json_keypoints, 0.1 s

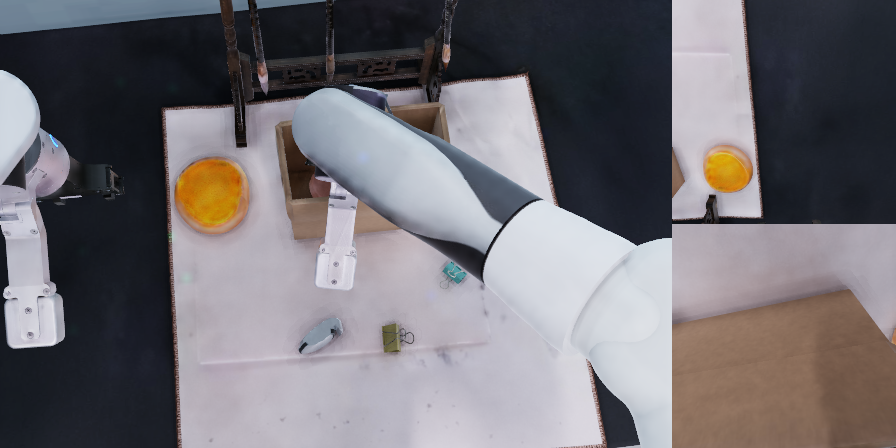R 589 21 78, 32 1 -95, 13 99 5, 35. L 513 297 198, 22 0 -97, -5 100 -1, 44. Camera 170 48 999, 35 -1 -94, -4 -100 0
{"right": {"points": [550.6, 19.9, 191.8, 585.7, -6.1, 76.7, 592.9, 47.9, 79.7]}, "left": {"points": [486.3, 296.5, 315.1, 511.5, 328.9, 197.9, 514.9, 265.1, 198.4]}}

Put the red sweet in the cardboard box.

{"right": {"points": [550.7, 20.8, 183.1, 588.0, 11.9, 68.9, 590.6, 31.7, 70.0]}, "left": {"points": [486.3, 296.7, 315.0, 511.5, 329.0, 197.8, 514.9, 265.4, 198.3]}}
